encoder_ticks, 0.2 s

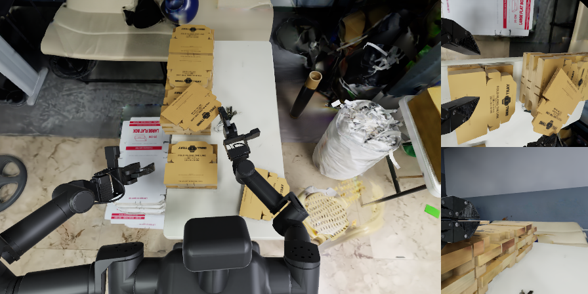R joints -36 -14 50 -76 -124 -23 -1, 698 -9 207, 94 33 -8, -7 -3 -100, 5. L joints -30 108 -46 -135 122 19 15, 396 301 245, 58 -32 -75, -12 -94 32, 71. Camera 60 -12 1241, 39 0 -92, 2 -100 1
1638,1885,2617,1189,638,1789,2033,5,1709,3279,1521,514,3430,2260,2218,71

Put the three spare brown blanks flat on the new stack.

1678,1854,2621,1118,650,1773,2023,0,1709,3279,1521,514,3430,2260,2218,70
